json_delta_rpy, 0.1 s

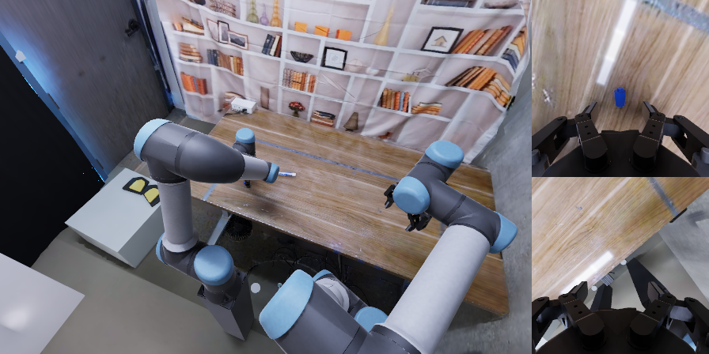R 328 -249 311, -2 -1 -100, -67 -74 2, 85. L 474 352 34, -1 0 -100, 93 37 -1, 63. Camera -220 -18 1054, 57 23 -79, 38 -93 0

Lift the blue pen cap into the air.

{"left": {"position": {"x": 0.3, "y": -0.1, "z": -2.0}, "grip": 0.47}}
